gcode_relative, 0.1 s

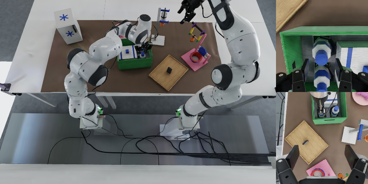R 461 -244 481, -4 44 -90, 100 7 -1, 85. L 436 -24 163, 1 0 -100, -12 99 0, 53. Camera -310 20 1193, 36 -1 -93, 1 -100 1

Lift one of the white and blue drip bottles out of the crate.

T1 G91 G1 X0.0 Y0.0 Z0.0 A0.0 B0.0 C0.0 S85.9
T2 G91 G1 X-0.1 Y-0.2 Z-4.9 A0.0 B0.0 C0.0 S52.4
